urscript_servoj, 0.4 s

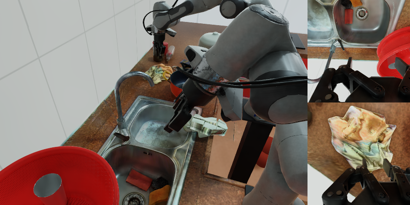R joints -11 34 -9 -89 6 123 -66, 667 -513 159, 0 1 -100, -69 72 1, 40. L joints 1 -63 9 -161 2 127 5, 351 358 393, 48 -3 -88, 0 100 -3, 87. Camera 250 799 793, 26 -75 -60, -94 -33 0
servoj([-0.1838, 0.5904, -0.1495, -1.5487, 0.0990, 2.1418, -1.1461]) # right
rq_move(139) # right
servoj([0.0230, -1.0936, 0.1573, -2.8044, 0.0434, 2.2116, 0.0891]) # left
rq_move(0) # left

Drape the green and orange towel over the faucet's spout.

servoj([-0.1863, 0.6049, -0.1508, -1.5309, 0.1018, 2.1369, -1.1510]) # right
rq_move(141) # right
